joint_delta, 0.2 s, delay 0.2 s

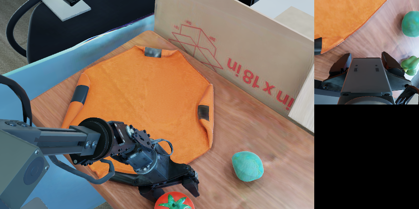R joints 21 -4 56 -51 35 17, 231 7 27, 35 -35 -87, 62 -61 50, 56. Camera 18 -183 567, 44 49 -76, 74 -67 0

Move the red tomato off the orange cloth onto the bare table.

R534458392624629367501
